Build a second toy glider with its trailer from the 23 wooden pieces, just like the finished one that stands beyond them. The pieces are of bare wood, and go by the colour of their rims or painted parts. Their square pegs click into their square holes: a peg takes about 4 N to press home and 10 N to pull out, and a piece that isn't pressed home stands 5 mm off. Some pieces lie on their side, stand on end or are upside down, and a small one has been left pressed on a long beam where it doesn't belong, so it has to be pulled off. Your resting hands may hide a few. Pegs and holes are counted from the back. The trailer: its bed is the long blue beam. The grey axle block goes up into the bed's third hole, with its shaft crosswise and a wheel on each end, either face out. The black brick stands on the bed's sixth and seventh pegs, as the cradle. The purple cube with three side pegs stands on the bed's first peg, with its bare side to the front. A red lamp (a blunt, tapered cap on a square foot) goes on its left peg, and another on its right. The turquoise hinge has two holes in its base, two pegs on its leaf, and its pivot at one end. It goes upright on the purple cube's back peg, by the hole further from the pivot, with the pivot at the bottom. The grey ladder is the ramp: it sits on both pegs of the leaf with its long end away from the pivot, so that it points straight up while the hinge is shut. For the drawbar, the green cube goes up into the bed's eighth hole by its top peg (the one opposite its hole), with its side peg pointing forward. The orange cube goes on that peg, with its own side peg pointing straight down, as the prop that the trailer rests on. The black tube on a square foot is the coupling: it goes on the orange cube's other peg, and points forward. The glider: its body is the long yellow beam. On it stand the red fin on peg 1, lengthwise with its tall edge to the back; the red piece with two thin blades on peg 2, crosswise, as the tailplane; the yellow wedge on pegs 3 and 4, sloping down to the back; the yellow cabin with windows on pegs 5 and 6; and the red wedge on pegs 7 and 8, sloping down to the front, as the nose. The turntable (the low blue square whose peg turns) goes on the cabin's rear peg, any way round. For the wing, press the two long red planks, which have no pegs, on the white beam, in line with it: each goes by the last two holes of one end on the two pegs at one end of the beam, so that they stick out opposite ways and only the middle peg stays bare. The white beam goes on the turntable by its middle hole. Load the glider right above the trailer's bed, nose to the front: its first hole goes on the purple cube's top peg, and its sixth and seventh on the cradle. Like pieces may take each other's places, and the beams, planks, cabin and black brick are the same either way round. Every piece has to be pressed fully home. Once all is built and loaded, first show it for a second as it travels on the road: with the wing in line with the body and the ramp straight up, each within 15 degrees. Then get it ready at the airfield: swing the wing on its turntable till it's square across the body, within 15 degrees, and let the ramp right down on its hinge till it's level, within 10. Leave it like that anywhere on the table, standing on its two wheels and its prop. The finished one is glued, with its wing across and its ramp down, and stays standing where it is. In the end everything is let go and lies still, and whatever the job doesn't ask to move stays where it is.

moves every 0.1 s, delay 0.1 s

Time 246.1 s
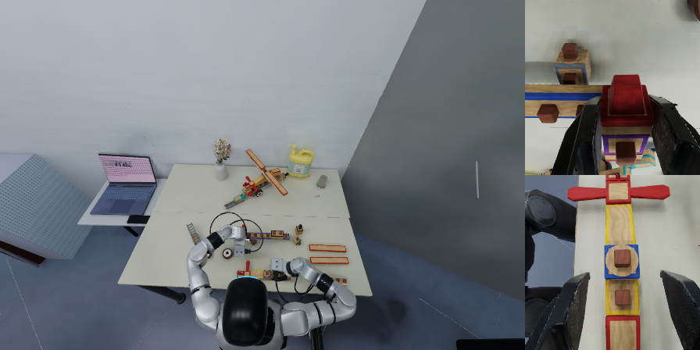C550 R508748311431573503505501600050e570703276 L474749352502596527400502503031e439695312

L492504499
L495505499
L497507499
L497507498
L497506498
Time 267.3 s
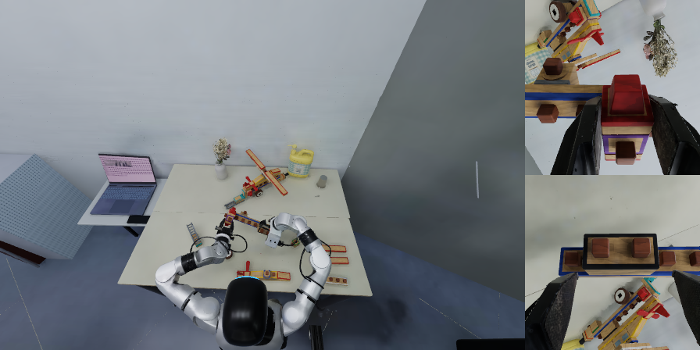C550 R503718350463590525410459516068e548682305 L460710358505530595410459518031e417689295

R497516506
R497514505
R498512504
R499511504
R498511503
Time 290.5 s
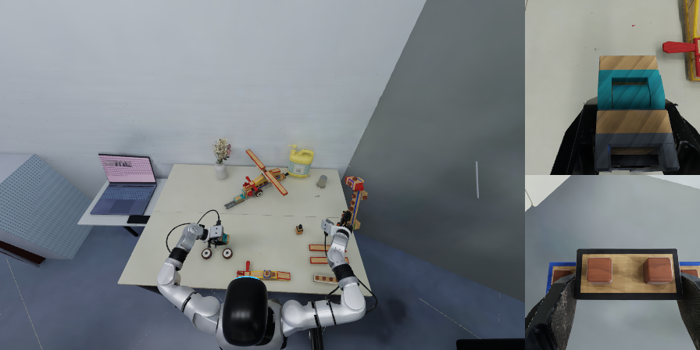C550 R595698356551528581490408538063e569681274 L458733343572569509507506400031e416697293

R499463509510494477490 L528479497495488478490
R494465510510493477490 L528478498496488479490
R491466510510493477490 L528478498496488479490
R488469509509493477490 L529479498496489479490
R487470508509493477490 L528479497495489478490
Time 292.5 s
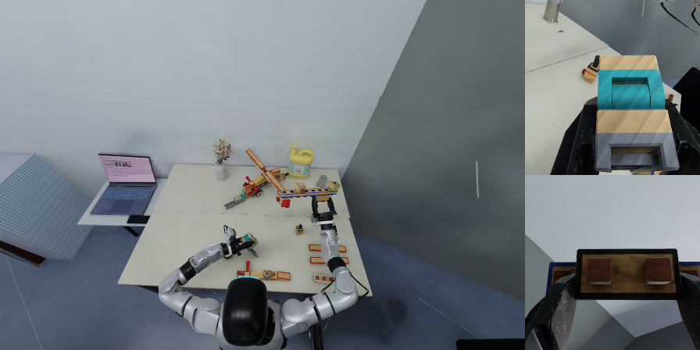C550 R558677369484458589405482475063e567688284 L489721339591513538540457419031e414708288

R469512499507490480490 L501496500
R470516498507491481490 L501497499
R472518498507491482490 L500498500
R473522498506491483490
R475523499506491483490
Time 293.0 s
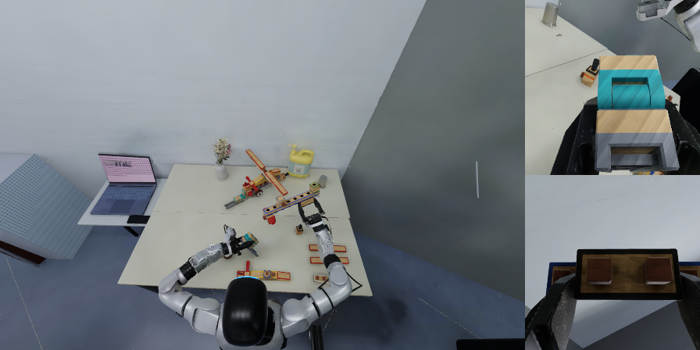C550 R543687369457461581410511458063e565693290 L489720339592512538539458418031e414708288

R480523500505493486490
R485520500505494489490
R491516501504496491490
R497506501504499495490
R498504501503500496490
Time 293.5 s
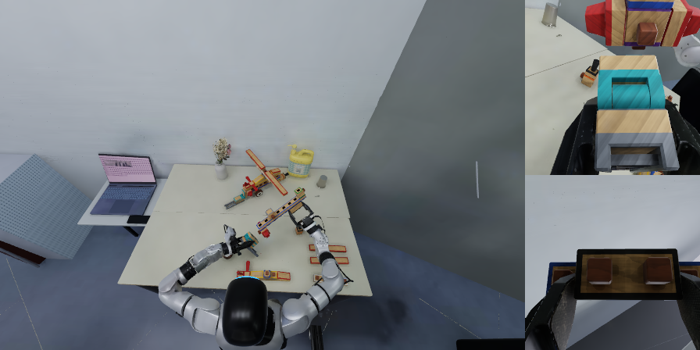C550 R535697369442467574419527449063e562698295 L489720339592512538539458418031e415709288

R498504501503499496490 Le501505499
R496507501502499496490 Le501506499
R499505501502500497490
R500502501502500498490
R499503502502500498490
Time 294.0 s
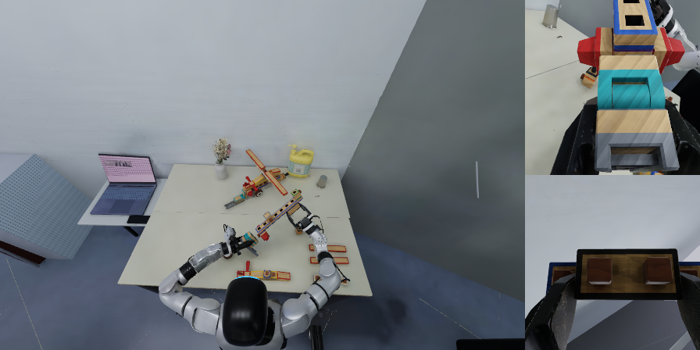C550 R533701369438470572422532446063e560701296 L489719339592511538539458418031e415709288

R499503502502500498490
R500501502503500498490
R502498501
R503496502
R505493502502502501490
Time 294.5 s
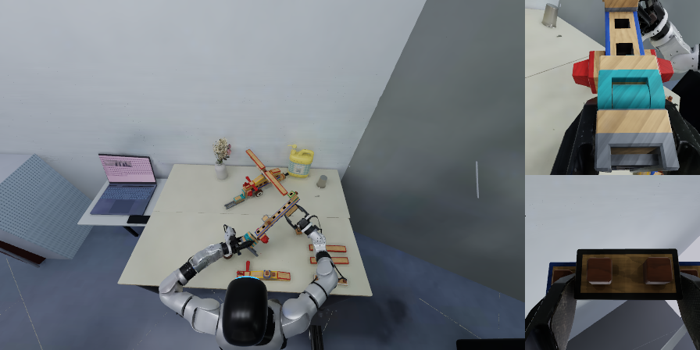C550 R531704369434472570425536444063e559703297 L489720339592511538539458418031e415710288

R505493502502503502490
R505493502501502502490
R505493502501502502490
R504495502
R503495501
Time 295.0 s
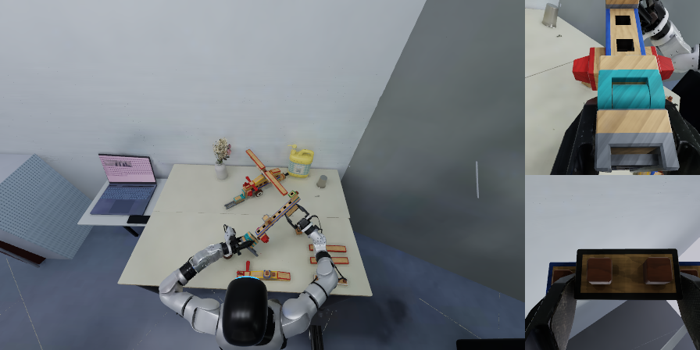C550 R532703369436471571424535445063e559703297 L489720339592511538539458418031e415710288

R502496501
R501498501
hold
hold
hold
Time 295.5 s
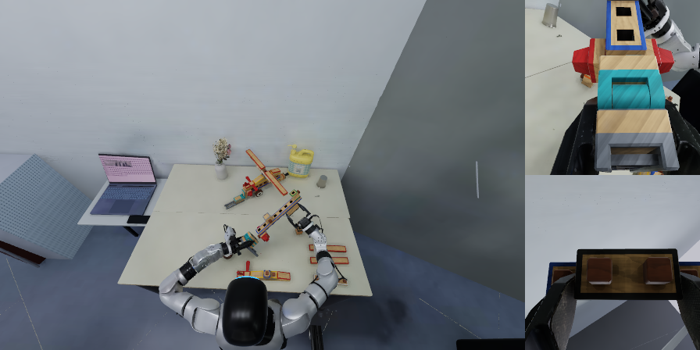C550 R533702369436470571423535446063e559702297 L489720339592511538539458418031e415710288

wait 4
L503500501
L506499502
L508499502500500501490
L505500502
L504501501
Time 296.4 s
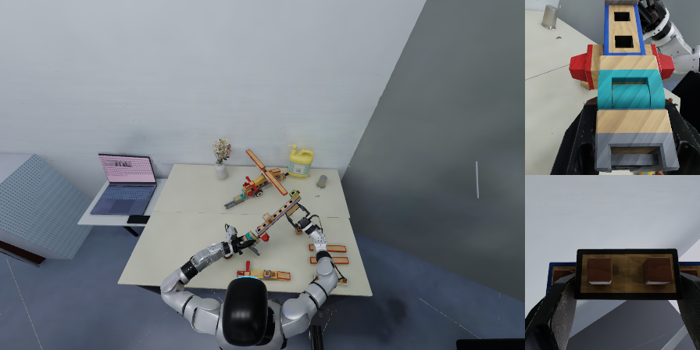C550 R532702369436470571424535446063e559702297 L491719340591512539540458418031e416710289

L503500501
L502499501
hold
hold
hold
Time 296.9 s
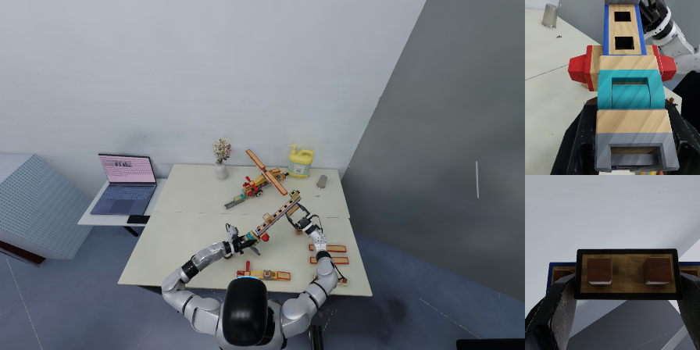C550 R532702369436470571424535446063e559702297 L492719340591512539540459418031e416710290

L501500499
hold
L501500500
hold
L502499501
L502499501
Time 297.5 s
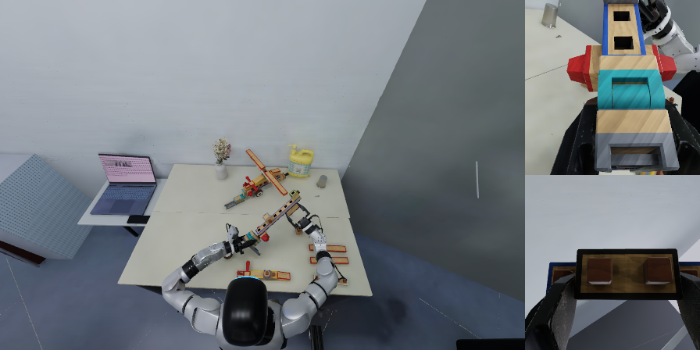C550 R532702369436470571424535446063e559702297 L492719340592512538540459418031e416710290

L502499502
L502499502
L502499502
L502499502
R497502499 L502498501
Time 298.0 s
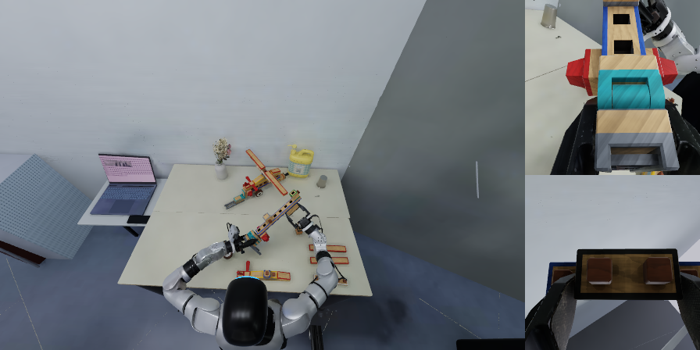C550 R532702369436470571424535446063e559702297 L493719341592513538540459418031e417711291

R495504498500498499490 L502497502500499499490
R492506496499497498490 L503496501
R491506496499496498490 L504494501501500498490
R490506495499495498490 L505492501e504506502
R488506495499495498490 L505491501502501497490e504507503
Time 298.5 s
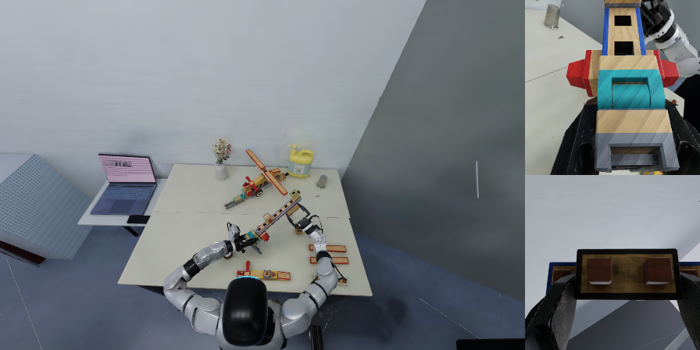C550 R533703370437470572423535447063e559703297 L494719342591513540541458419031e417711291

R486508494499494497490 L504489502503501497490
R486508495499494498490 L503489502504501498490
R485509494499493497490 L504488502504500497490
R483510493498493497490 L505486503504500497490
R482510492498492497490 L507484503504501496490
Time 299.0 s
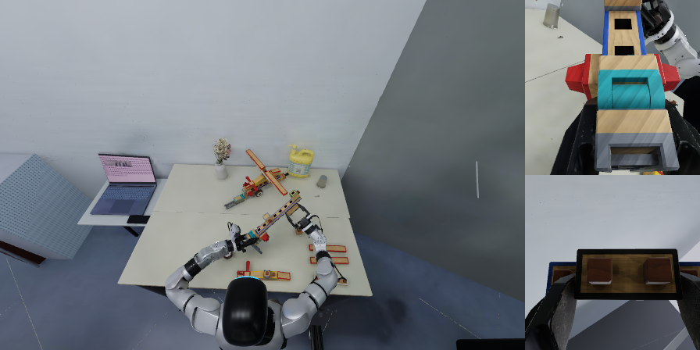C550 R533703370437470572423535447063e558703297 L494719342591513540541458419031e418712292

R500500500500500500490 L500500500500500500490
R500500500 L500500500
L501498499
R497501499 L502498500
R497501499 L501498500
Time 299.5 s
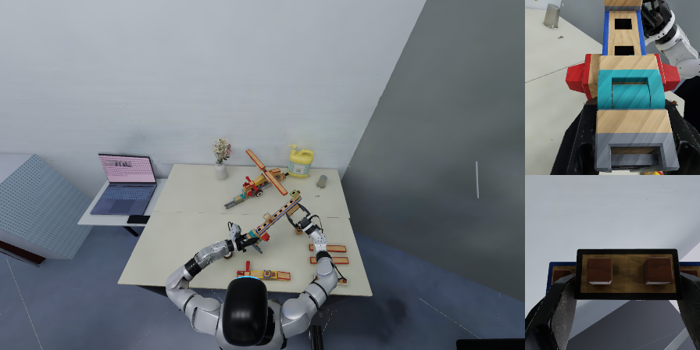C550 R533703370437470572423535447063e558703297 L494719342591513540542458419031e418712292

R497502499 L501498500
R497502498 L501498500501501499521
R497501499 L501498500501501499521
R498501499 L501497500501501499518
hold
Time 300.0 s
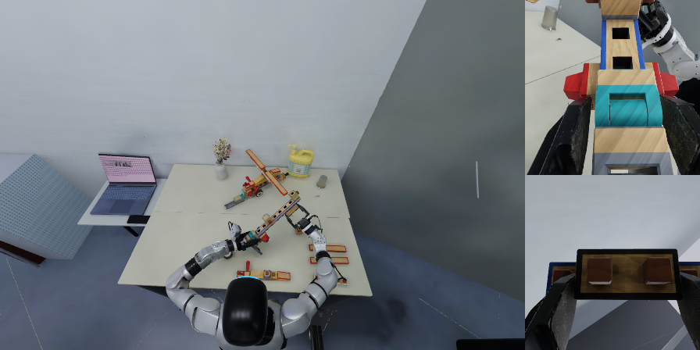C550 R532703369436471571424535445063e558703297 L495718342591512539540458418050e418712292

hold
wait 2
L494496499
L488492497
L477484495
L471479492
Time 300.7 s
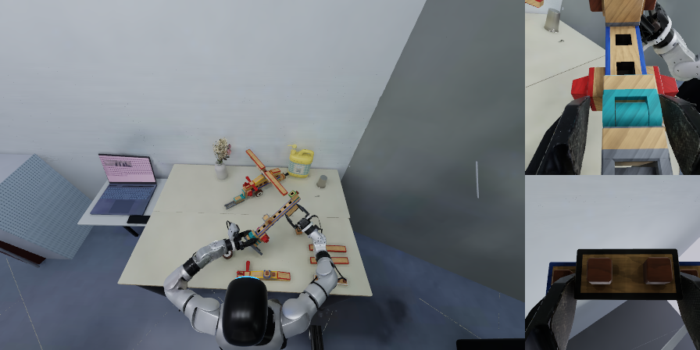C550 R532704369435471570424535445063e558703297 L491715342591512540541460418051e416710290

L469477492
L476481494507500501500
L482487497514498502500
L484493499521497504500e496507484
L483495500523497505500e497510485
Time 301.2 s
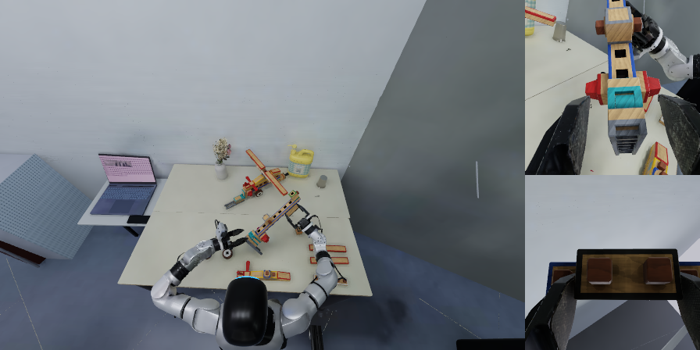C550 R532703369435471571424535445063e558703297 L480710341590509543543469415051e411704283

L483496501525497505500
L484496501525497506500
L484500501525496505500
L483503501524496506500
R495502495492502502490 L483506500524496505500
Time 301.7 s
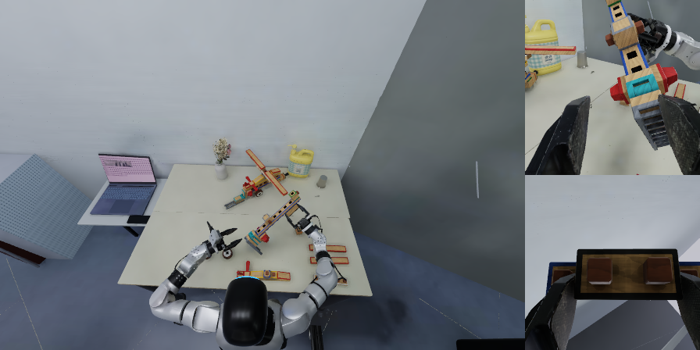C550 R532703369435471571424535445063e559701296 L473710341587498549549502413051e411710278

R490505490485503505490 L482507500524496506500
R483510485478501506490 L483510500523497506500
R476516484476499506490 L483511500523497507500
R478515484476500506490 L483515499523496506500
R478514483477501506490 L482517498522496507500
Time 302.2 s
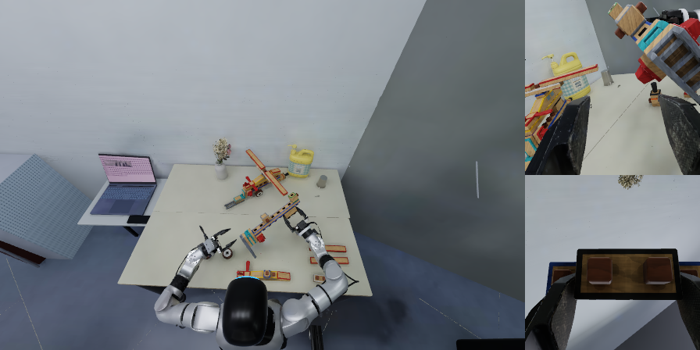C550 R529705365443485581418513444063e564692291 L466714342585484550553534422051e414719276

R477514482477500506490 L482521498522496507500
R477513482477500506490 L482524498522496507500
R479512482476500506490 L488518498514498505500
R480511482476501506490 L494511498506499504500
R479512481477500507490 L498504497
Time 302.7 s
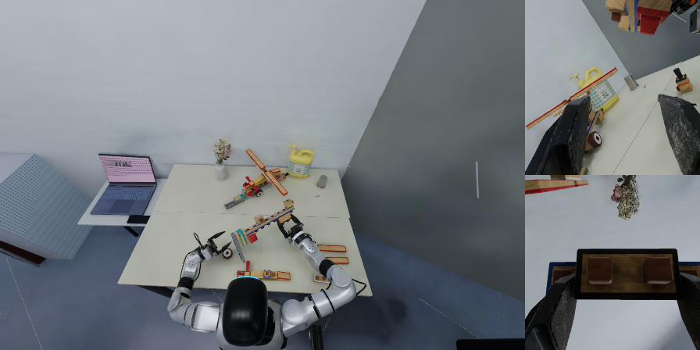C550 R522708359448507585415487449063e566685285 L460720342584476549553556437051e420727277

R478512481477500507490 L500502498
R478509481478500507490 L500502498
R479507481478501507490 L500502498
R478508481478500507490 L500502499
R478508481478500507490
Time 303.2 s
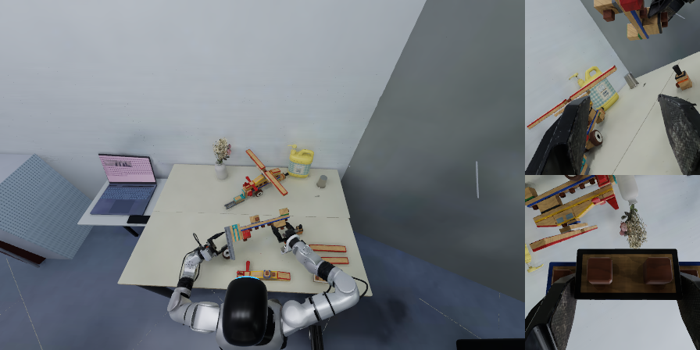C550 R516713353451529582415463462063e567681283 L460721342584476549553557437051e420727277

R478507481478500507490
R478508480478500507490
R478508480478500508490
R479507480478500508490
R479506481478500508490
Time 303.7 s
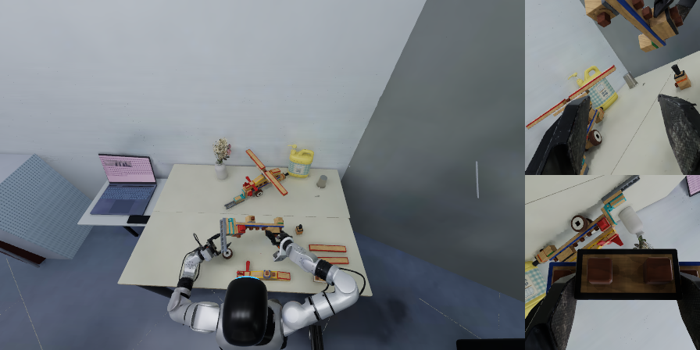C550 R508717345450551570419443485063e565679284 L460721342584477549553557437051e420727277

R478505480478500508490
R478506480479500508490
R480505481479501508490
R480505481479501507490
R479504481479501508490e495504511
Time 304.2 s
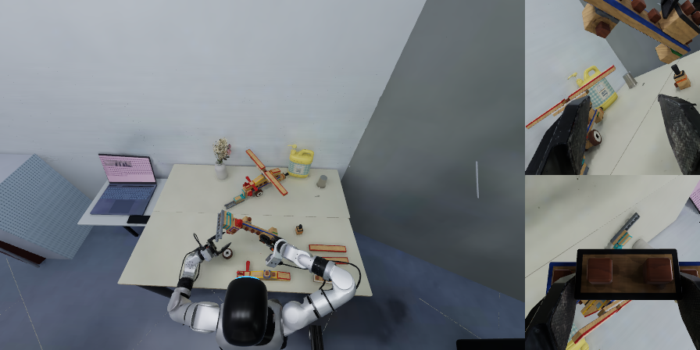C550 R502720339448565555425434507063e563678287 L460721342584477549553557437051e420727277

R479503482479501508490e495506511
R479502483480501509490
R479500484480501509490
R480503483479502509490
R481504483479502508490
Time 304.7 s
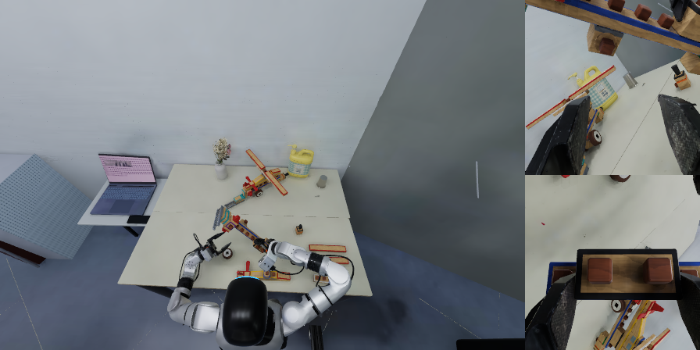C550 R495723332442574535433433532063e561679292 L460721342584477549553557437051e420727277

R481504482479502508490
R486501488487501506490
R487500490488501506490
R486500490489501507490
R485500488488500507490
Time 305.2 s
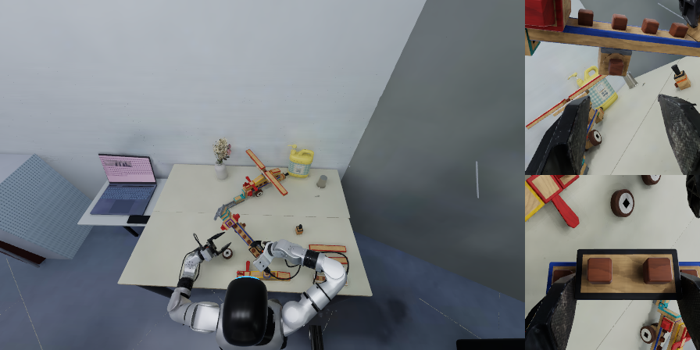C550 R490726326438576518440439552063e559681295 L460721342584477549553557437051e420727277

R489498492492500505490
R490497494494499505490
R490498494494499505490
R488499492493499505490
R488498491493499506490
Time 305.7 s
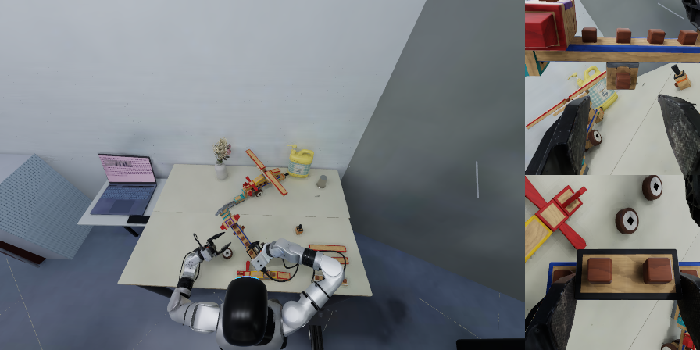C550 R488727324436576511444443560063e558682297 L460721342584477549553557437051e420727277

R488498491493500506490
R491497495495500505490
R491496496498499504490
R493495498500498504490
R494496498501498503490
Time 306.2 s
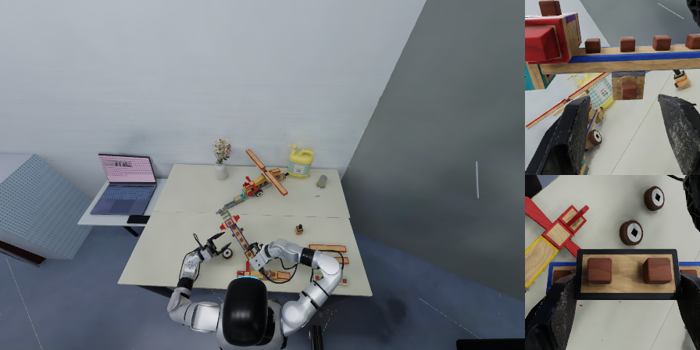C550 R486728323434575506446447565063e557682298 L460721342584477549553557437051e420727277

R494496498501498503490
R494496497501498503490
R495496498501498503490
R497497498
R498498499
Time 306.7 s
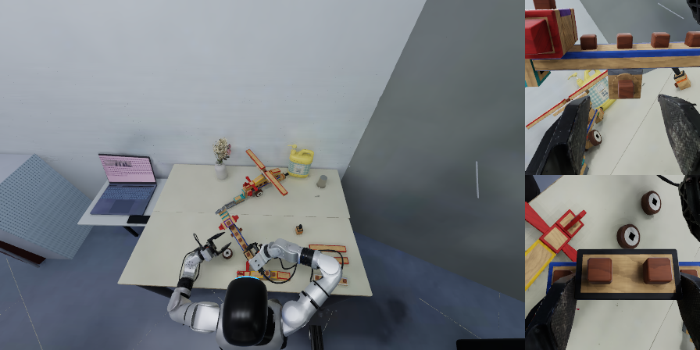C550 R485727322432573506446445564063e557682298 L460721342584477549553557437051e420727277

R499500500
R500500500
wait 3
L509498505
L516496509
L520495510
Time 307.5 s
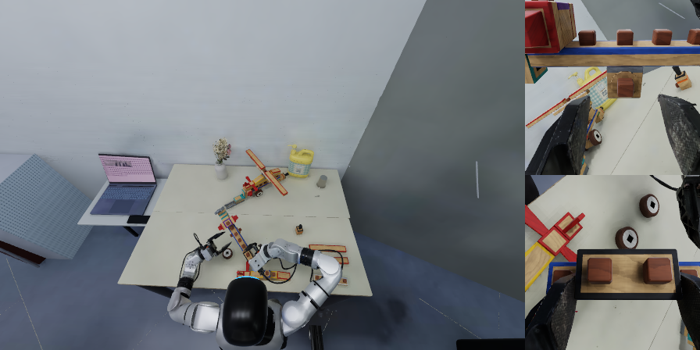C550 R484726322432573506447445564063e557683298 L462720343584477550553556437051e420727277

L519497508
L516497508
L514497507
L512498506
L510498504
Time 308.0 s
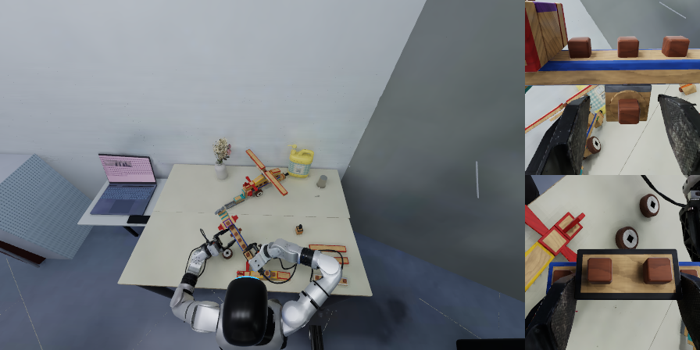C550 R484726322432573506446445564063e557683298 L468719346584477550553556436051e421728280

L509498503
L509497504
L510497504
L509497503
L506498502
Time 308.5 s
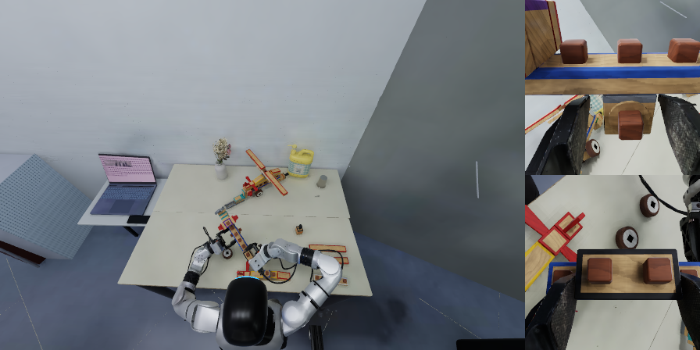C550 R484726322432573506447445564063e557683298 L470719348584478550553556436051e422728282

L504498501
L503498500500501500460
L503499500500500500460
L503498500500500500463
L502498500501500500470
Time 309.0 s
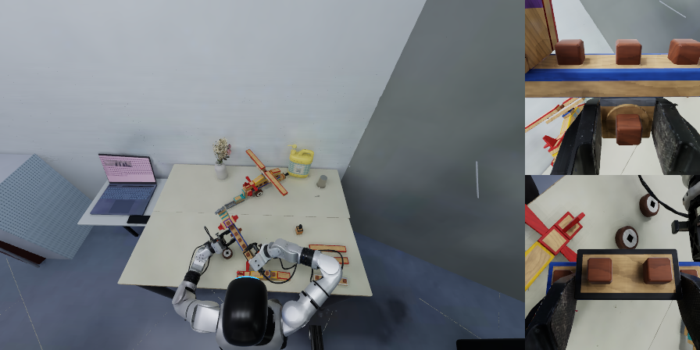C550 R485726322432573506447445564063e557683298 L471718348584478550553556436031e423728282

L501498499501501500470
L501498499501501500470
L501499499
hold
hold
hold
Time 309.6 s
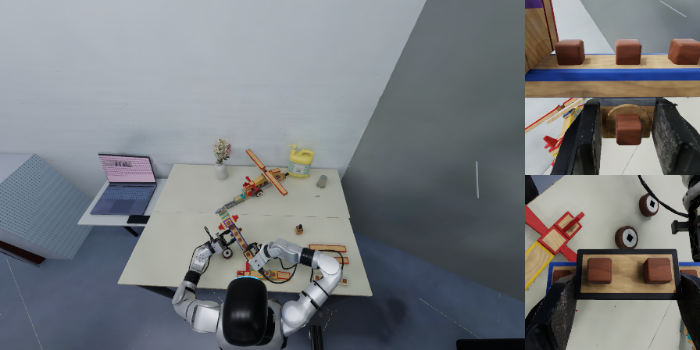C550 R485726322432573506447445564063e557682298 L471718348584478550553556436031e423728282

hold
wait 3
R500501500500500500514
R500501500500500500507
R500501500500500500505
R502501502 L499499501
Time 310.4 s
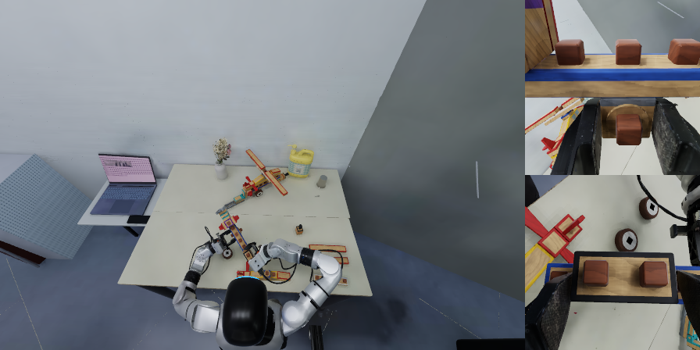C550 R484726322431572505446444563070e557683298 L472719348585478549552556435031e423728282

R502501502 L499498501
R502501501 L499499501
R502501501 L499499501
R506496501
R511491500
R519480498
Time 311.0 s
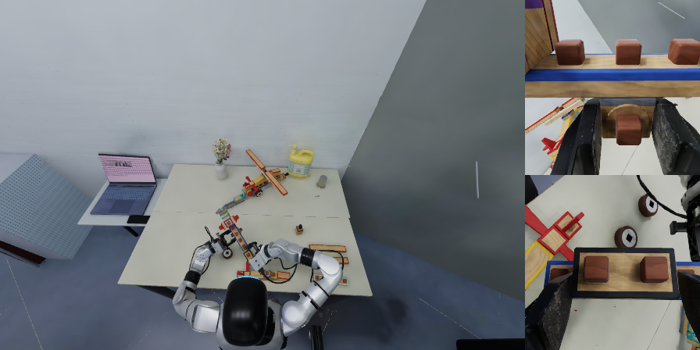C550 R487726323432573507447445564070e558682296 L472718348584478549552556436031e423728282

R522471494
R525485502505496497500
R525503510510492492500
R527515519515491488500
R530519522515491486500
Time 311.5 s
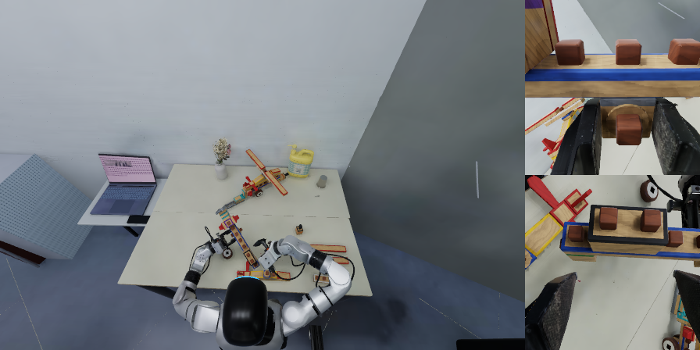C550 R497721326437577511440443556070e562681291 L472718348584478549552556436031e423728282

R531520522515492486500
R531520522515491486500
R531520521515491486500
R531519522516492486500
R530520522516492486482
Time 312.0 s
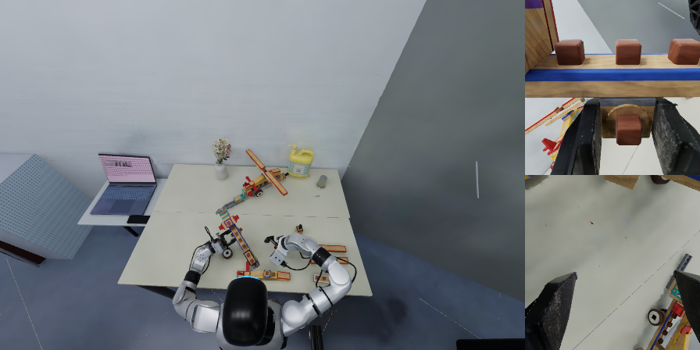C550 R511730336453585524423447536070e563682291 L472718348584478549552556436031e423728282

R530519522515491486482
R531519522515491486490
R531519522515491486500
R531520522515492486500
R531520522515492486500e502511501
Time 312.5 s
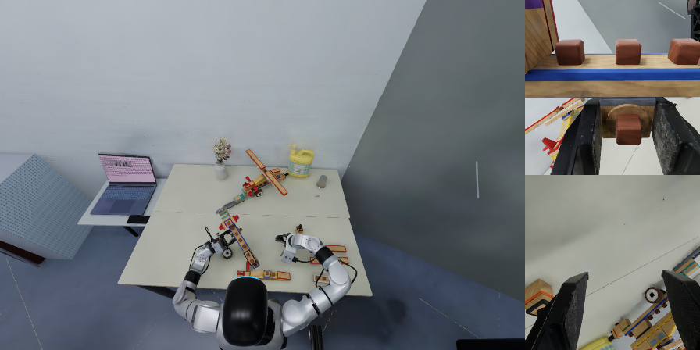C550 R524737345466586539410458515052e563685291 L472718348584478549552556436031e423728282

R531519522515492485500e502512500
R530515525517491486500
R529512527518491486500
R530514526517492486500
R520509517511495490500
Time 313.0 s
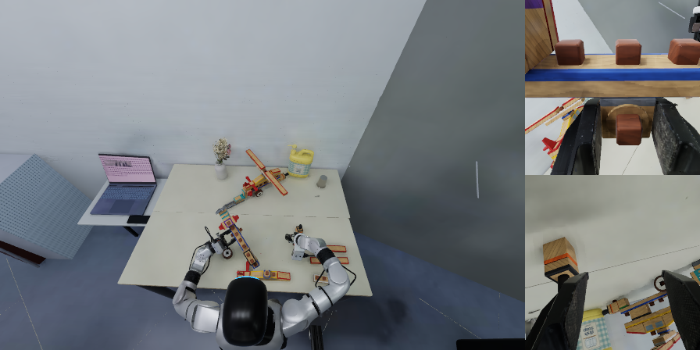C550 R538746354478581554403476497052e564689291 L472718348584478549552556436031e423728282

R519509514510496491500
R518510513510496492500
R520511514510495491500
R513506511507496493500
R511505509505497494500
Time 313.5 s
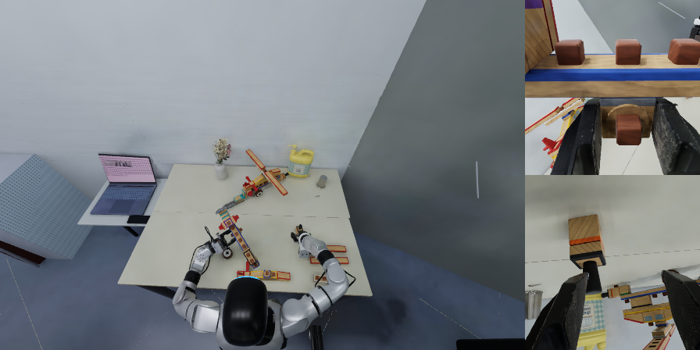C550 R545750360484575564401490488052e564692292 L472718348584478549552556436031e423728282

R510506507505498495500
R511507506505498495500
R510505506504498496500
R508504506503498496500
R508504505503499496500
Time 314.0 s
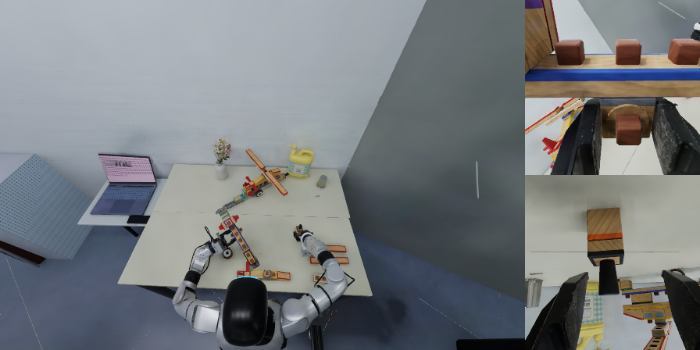C550 R549752363486572568401496484052e563694292 L472718348584478549552556436031e423728282

R508505504503499496500
R508504504503498496500
R505503503502499497500
R504502501
R502502500
